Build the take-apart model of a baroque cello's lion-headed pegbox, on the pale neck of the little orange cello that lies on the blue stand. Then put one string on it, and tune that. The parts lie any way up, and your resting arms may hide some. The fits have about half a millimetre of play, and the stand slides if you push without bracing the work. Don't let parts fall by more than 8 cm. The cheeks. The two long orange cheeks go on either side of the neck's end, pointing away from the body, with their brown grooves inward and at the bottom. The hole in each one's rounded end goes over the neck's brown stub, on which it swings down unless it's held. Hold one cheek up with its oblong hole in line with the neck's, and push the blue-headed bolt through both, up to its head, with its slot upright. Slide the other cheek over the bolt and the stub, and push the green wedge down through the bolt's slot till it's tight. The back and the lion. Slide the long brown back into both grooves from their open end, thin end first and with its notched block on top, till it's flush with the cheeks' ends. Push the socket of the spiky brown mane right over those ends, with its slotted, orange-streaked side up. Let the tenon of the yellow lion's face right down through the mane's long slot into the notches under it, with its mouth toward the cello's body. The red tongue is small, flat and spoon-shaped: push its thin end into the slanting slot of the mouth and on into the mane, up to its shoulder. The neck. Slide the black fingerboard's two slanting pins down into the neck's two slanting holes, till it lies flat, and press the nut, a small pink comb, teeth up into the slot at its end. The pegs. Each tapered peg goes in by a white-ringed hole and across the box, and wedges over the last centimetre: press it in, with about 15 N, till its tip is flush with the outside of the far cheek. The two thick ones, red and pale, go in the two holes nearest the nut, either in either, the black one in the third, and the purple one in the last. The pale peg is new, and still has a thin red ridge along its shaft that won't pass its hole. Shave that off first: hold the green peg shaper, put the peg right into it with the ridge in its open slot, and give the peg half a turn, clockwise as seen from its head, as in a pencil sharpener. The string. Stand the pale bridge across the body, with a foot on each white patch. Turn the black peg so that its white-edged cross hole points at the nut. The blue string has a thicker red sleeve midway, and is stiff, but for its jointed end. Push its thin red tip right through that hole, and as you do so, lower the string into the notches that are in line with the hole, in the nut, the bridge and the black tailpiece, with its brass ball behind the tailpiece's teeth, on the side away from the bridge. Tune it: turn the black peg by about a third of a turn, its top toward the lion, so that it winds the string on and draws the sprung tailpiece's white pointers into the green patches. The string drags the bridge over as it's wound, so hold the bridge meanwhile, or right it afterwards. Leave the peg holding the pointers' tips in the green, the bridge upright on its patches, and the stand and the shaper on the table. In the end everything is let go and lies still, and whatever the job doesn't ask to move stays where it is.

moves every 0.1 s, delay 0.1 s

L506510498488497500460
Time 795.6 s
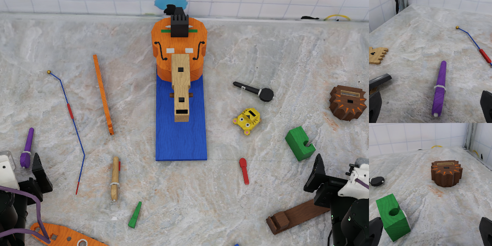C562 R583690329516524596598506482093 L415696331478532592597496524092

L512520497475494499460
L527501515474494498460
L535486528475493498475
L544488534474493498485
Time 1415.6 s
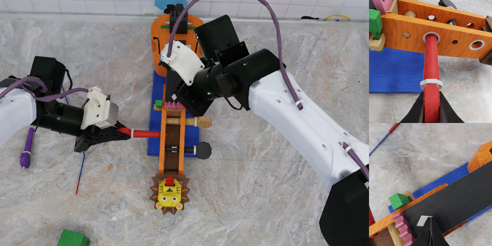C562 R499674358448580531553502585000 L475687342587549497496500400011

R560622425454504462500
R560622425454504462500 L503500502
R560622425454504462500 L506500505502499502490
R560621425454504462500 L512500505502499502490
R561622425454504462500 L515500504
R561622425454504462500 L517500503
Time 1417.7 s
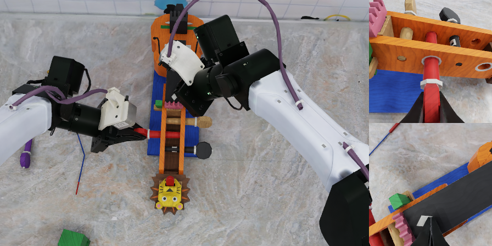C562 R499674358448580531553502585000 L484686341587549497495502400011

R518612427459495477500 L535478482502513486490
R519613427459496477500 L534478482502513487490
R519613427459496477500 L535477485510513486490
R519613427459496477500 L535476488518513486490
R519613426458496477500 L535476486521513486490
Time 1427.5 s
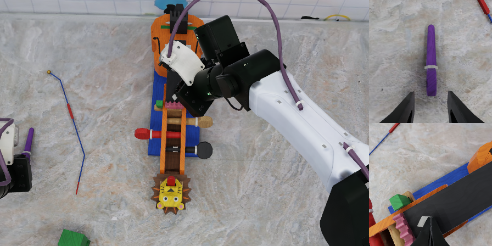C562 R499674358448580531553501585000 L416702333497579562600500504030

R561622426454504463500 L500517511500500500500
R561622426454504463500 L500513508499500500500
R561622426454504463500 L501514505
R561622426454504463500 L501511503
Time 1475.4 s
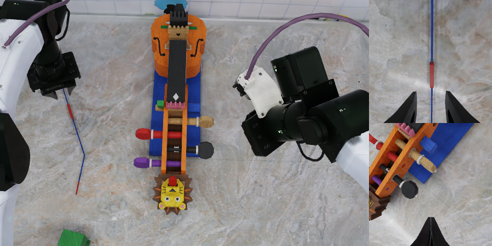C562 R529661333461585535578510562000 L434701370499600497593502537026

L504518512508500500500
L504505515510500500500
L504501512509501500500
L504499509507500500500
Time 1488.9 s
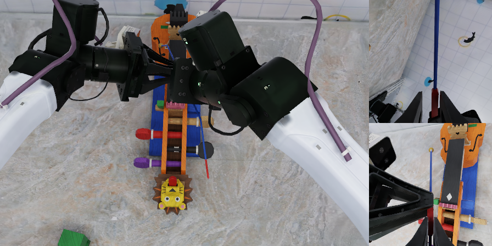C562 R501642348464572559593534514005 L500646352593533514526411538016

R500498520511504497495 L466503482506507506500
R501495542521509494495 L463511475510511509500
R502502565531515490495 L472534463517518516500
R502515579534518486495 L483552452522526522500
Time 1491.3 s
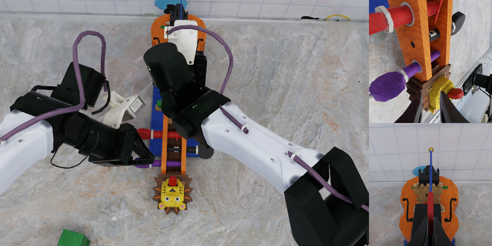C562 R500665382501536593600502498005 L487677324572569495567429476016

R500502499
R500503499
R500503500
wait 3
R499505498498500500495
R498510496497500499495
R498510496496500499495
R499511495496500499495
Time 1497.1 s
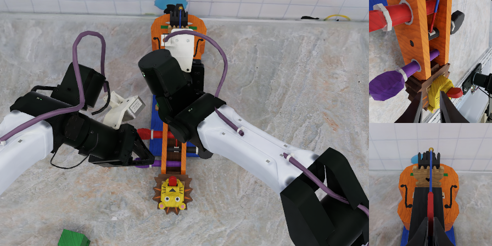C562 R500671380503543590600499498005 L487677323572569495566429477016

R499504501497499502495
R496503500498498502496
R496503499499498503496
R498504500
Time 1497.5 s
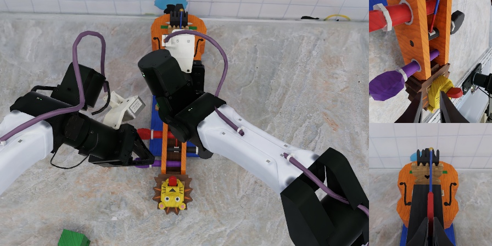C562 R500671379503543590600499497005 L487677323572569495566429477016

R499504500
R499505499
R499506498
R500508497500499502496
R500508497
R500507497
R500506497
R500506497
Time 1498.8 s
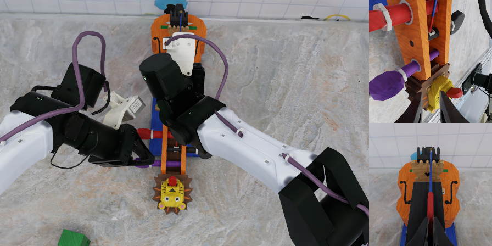C562 R500672379502542591600500498005 L487677323572569495566429477016

R500502498
R500502498
R500501498
R500500498
R500499498
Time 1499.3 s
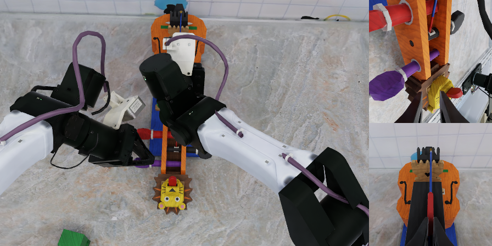C562 R500672379502542591600501498005 L487677323572569495566429477016

R500498498
R500497498
R500497498
R500497498
R500497498
R500497498
R500497498
R500497498
R500498499
R500498500
hold
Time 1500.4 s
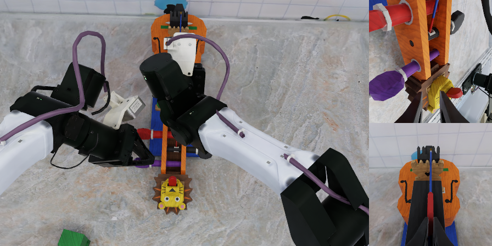C562 R500672379501543590600501498005 L487677323572569495566429477016

hold
hold
hold
R500498501
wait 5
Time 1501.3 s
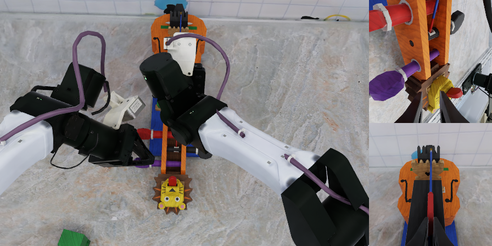C562 R500672378501544590600501498005 L487677323572569495566429477016

hold
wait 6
R502499502501501501514
R503499503501501501509
R503499503501501501506
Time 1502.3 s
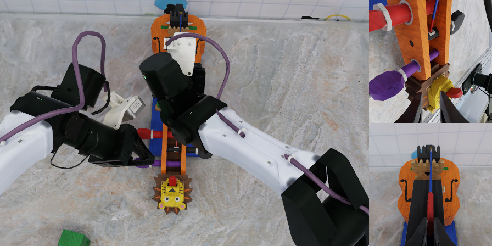C562 R500672378501544590600501498015 L487677323572569495566429477016

R502498502
R499487496500500501500
R498476489
R493466474500495506513
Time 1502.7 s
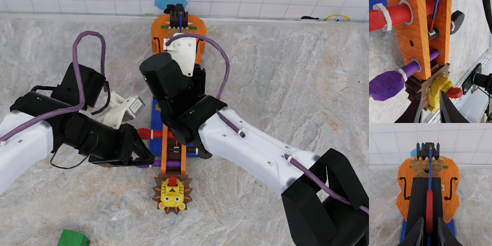C562 R500672377502547588600499499016 L487677323572569495566429477016

R488458459501491512513
R493463445499479523508 L498495515504494506513
R502479437495469530500 L497491530509489512513
R517496441492463533500 L499477552517485517507
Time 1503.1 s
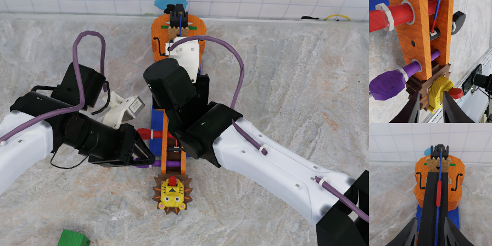C562 R501664358476551583597515519026 L486676326568573500571433479028

R524499450492461535500 L502465568523482520500
R530499459494461536500 L504463578526481522500
R529498460495459536500 L502473580525479524500
R526499462497458535500 L500483582524477525500
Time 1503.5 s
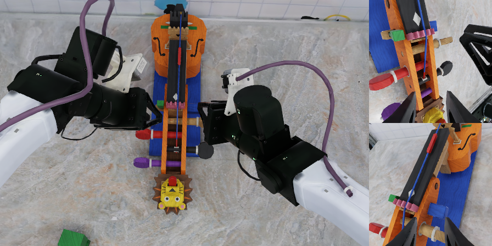C562 R517670347444550566582544536026 L490660344557577527582449473028

R525500463498458534500 L499485584525476525500
R519501466500459533500 L501488588528475524500
R515503469501460533500 L503490591531475524500
R501511472500462530500 L504503587530476522500
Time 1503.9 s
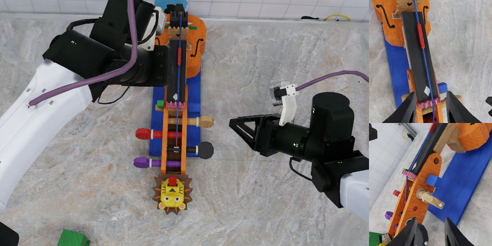C562 R530675341412528538546573551026 L495655369531576558595476480028

R493513472499464529500 L507510586530477520500
R480509471499469525500 L506517573526481516500
R475506470499473521500 L506518564524484513500
R475509472498480515500 L505516547518489510500
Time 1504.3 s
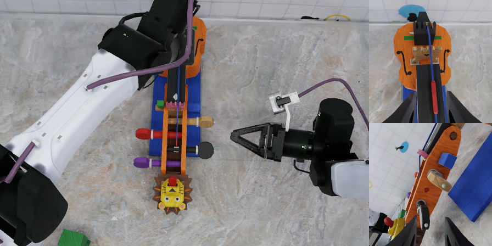C562 R527682338402509517516584552026 L498663385512569572599492490028

R476514475496484510500 L506511537515492507500
R485510480498489506500 L504502527512494505500
R494502486500494504500 L503497521511496504500
R499495491504497502500 L502495518510497503500
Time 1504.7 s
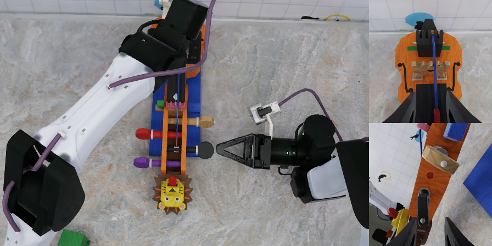C562 R521685334400501504503587549026 L499667390506565576600497494028

R500498493503498501500 L502497516509497502500
R500502493 L502498515508497502500
R500502493 L501500514507497503500
R500502494 L501502512506497502500
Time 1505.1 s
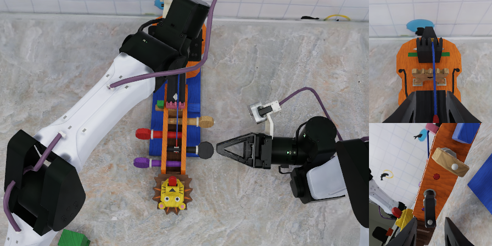C562 R521684333400500504502586551026 L499666393505561579600498495028

R500503494 L502503509504498502500
R500504496 L501500505
R500504497 L501496503
R500503499 L500495501
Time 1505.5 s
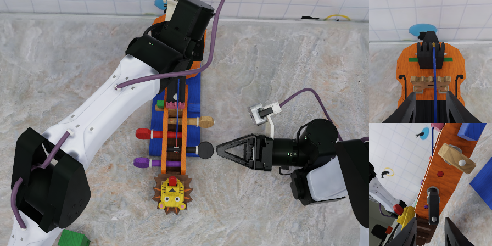C562 R521684332400500503501586552026 L500667394502559580600501497028

R500503499 L500496500
hold
hold
hold
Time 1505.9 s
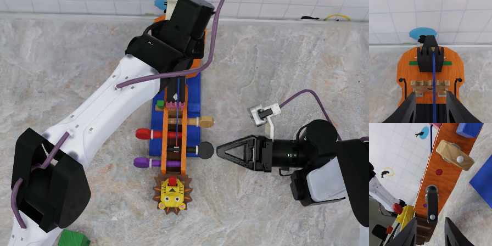C562 R521685332400500503502586551026 L500666395503558581600500497028

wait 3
R491501502 L499506503
R483501504500501501500 L498510508500500499500
R479501504 L498514509
R481498508 L500517508
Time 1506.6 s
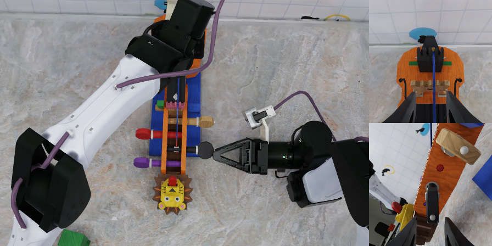C562 R516687329400500499500588548026 L500666395503557582600499497028

R486493512504504501500 L500521506
R488491514505504501500 L499525505498500501500
R492492513504504501500 L498525505497500501500
R495493512504503501500 L498522506497500501500
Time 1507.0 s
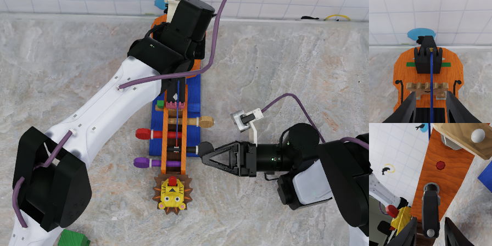C562 R512687329400500498499587549026 L501669396503557582600499497028

R498494512503504501500 L497518505
R499494513503504501500 L497513504
R499494513503504501500 L497509504
R499494512503504501500 L497507504
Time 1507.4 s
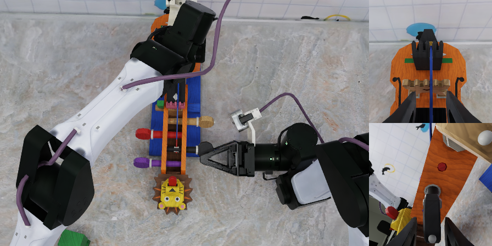C562 R512686329400500498499587549026 L501671396503558581600500497028

R499495510503503501500 L497507504
R500497506 L497507504
R500498504 L497506503
R500499502 L498502502
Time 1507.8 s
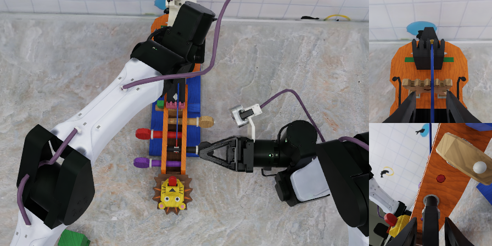C562 R512685332400500501500586551026 L500673397502559581600500497028

hold
hold
hold
R500500500500500500473
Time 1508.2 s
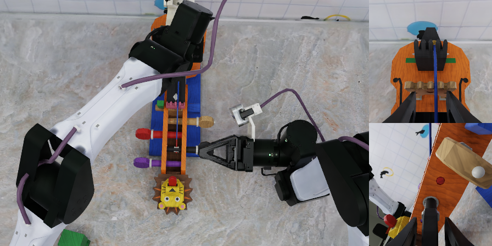C562 R512685332400499501500586551026 L500673397503559581600500497028

R500500500500500500473
R500500500500500500490
R500500500500500500490
R500500499500500500490
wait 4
R500500499506500500490
R499500499512499500490
R498500498520499499490
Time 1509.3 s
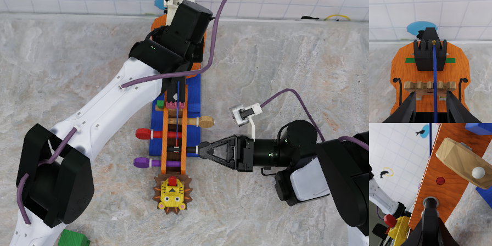C562 R512685332400499501500584555011 L500673397503559581600500497028

R498500498527499500490
R498500498532499500490
R498500498534499500490
R498499498536499499490
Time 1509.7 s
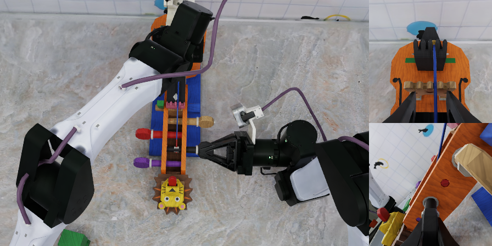C562 R512686332400500501501567574011 L500673397503559581600500497028

R498499498537499499490
R498499497537499499490
R498499497536499500490
R498499497536499500490
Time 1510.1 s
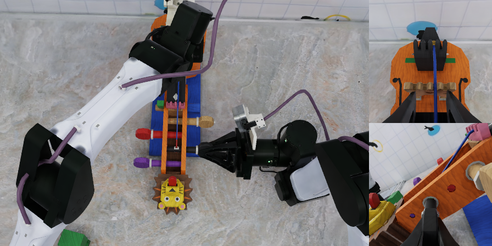C562 R512686332400500501501542591011 L500673397503559581600500497028

R498499497536498499490
R498499497537498499490 L500500500
R498499497537498500490 L500501501
R498499497536498500490 L500500501
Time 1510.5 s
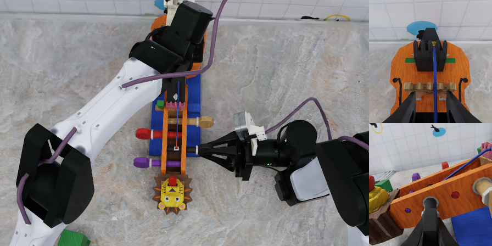C562 R512686331400500502502508600011 L500673397503559581600500497028

R498499496536498499490
R498498496537498499490
R498499496536498499490
R498499496535498499490
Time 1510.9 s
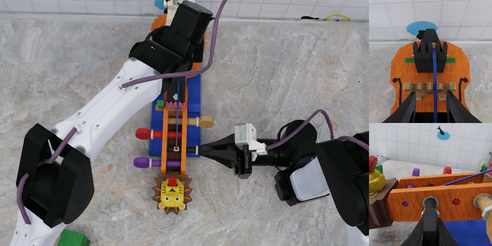C562 R512687331400501502502478598011 L500673397503559581600500497028

R498499496535498499490
R498499495535498499490
R498499495535498499490
R498499495534498499490
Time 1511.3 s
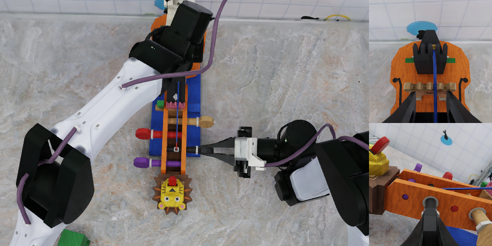C562 R512687332400501503502448585011 L500673397503559581600500497028

R498499495534497499490
R498499495534497499490
R498499495534497499490
R498499495531498499490
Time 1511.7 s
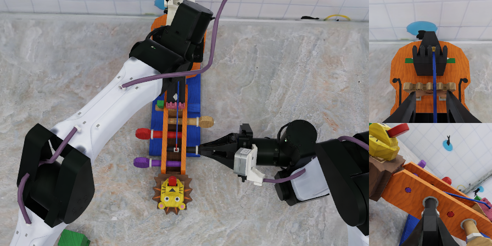C562 R512687332400501503501421562011 L500673397503559581600500497028

R498499495528498499490
R498500495521498499490
R498500495516497499490
R501500496509498499490
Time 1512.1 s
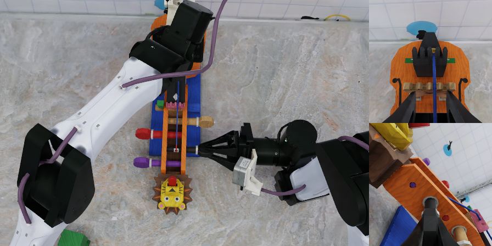C562 R512687332400501503501411545011 L500673397503559581600500497028

R503500498503499499490
R503500498
R502500498
R501500497
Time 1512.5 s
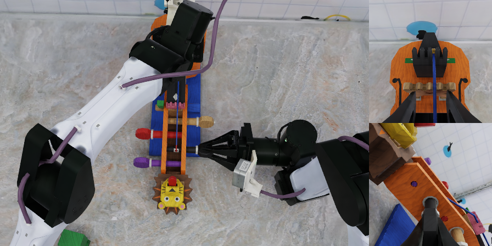C562 R512687332400501503500409542011 L500673397503559581600500497028

R501500497
R501500497
R501500497
R501500497
R501500497
R501500497
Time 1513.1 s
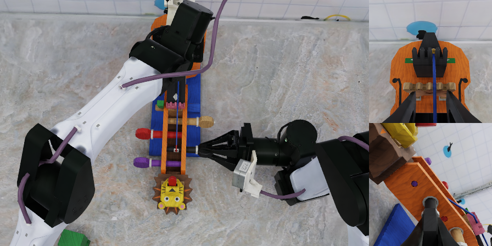C562 R512687332400501503500409541011 L500673397503559581600500497028

R500500497
R500501497
R501501497
R501501497
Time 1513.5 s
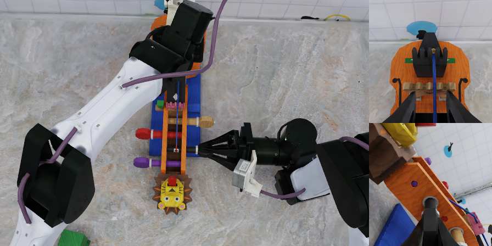C562 R512687332400502503500409542011 L500673397503559581600500497028

R500500497
R500500497
R500500497
R500501497
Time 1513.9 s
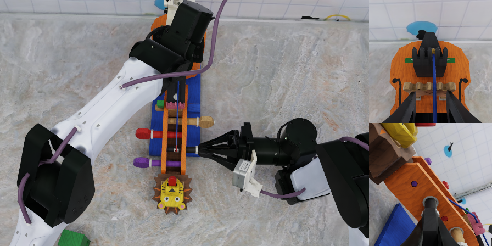C562 R512687332400502503500409542011 L500673397503559581600500497028

R500501497
R500501497
R500501497
R500501497
R500501497
R500501497
R500501497
R500501497
R498501496506498500490
R496500494512497500490 L500500501
R495500494515497500490
R496500494516497500490
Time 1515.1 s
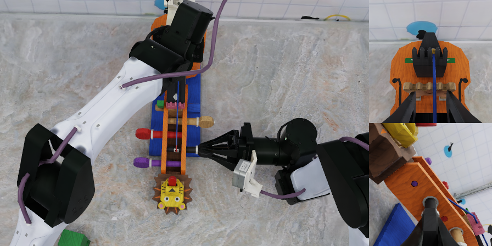C562 R512687332400502503500408538011 L500673397503559581600500497028

R500500497512499500490
R503501500508500500490
R503501499505500500490
R502501499504499500490
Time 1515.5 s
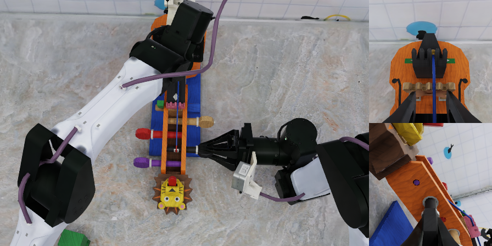C562 R512687332400502503499406533011 L500673398503559581600500497028

R500501498504499500490
R500501497504499500490
R500501498504499500490
R500501498504499500490
R500501498504499500490
R500501498503499500490
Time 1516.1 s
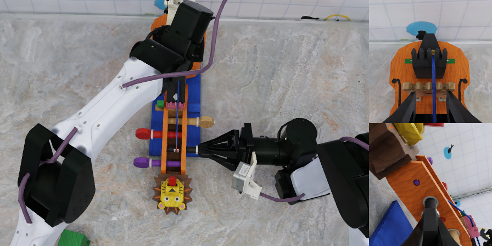C562 R512687332400502503499405531011 L500673398503559581600500497028

R500501498
R500501498
R500501498
R500501498
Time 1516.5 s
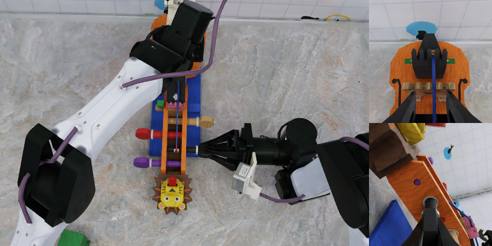C562 R512687332400502503499405530011 L500673398503559581600500497028

R500500500 L500500501
R500499502500501500490
R500499502500501500514
R500498501501500500514
R500498502500500500512
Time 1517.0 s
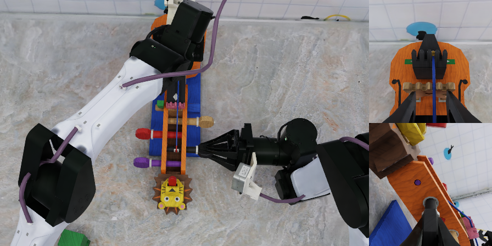C562 R512688329400502499498405530023 L500673398503559581600500497028

R500496510501504501500
R513496510501504501500
R526496507501503501500
R535496509501504500500
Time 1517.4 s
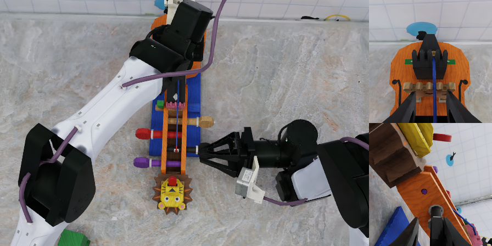C562 R515688329400502497497405530023 L500673398503559581600500497028

R535496512500507500500
R522495512501506500500
R510495511501505500500
R502495510501505501500
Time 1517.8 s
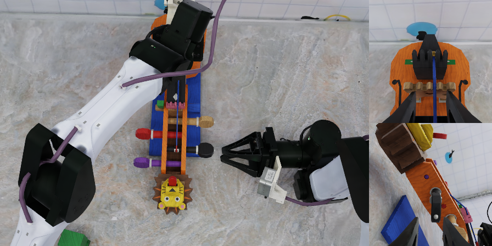C562 R523688329400502498497405530023 L500673398503559581600500497028

R501495511500506501500
R501495512500506501500
R501496512500506500500
R501497512500506500500
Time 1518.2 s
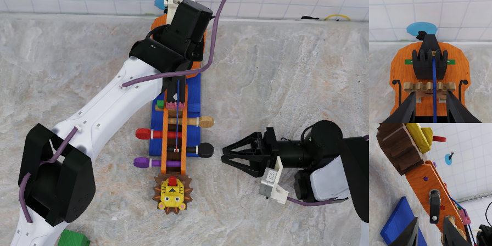C562 R523688329400502498498404529023 L500673398503559581600500497028

R501497511500506500500
R501497510500505500500
R501497508500504500500
R500498506
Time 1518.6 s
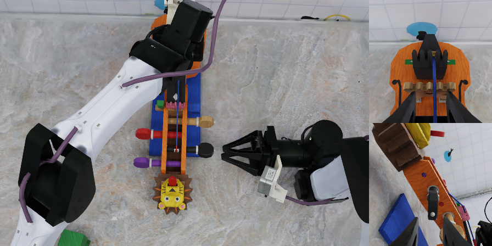C562 R524687331400502501499405530023 L500673398503559581600500497028

R500499504
R500499502
hold
hold
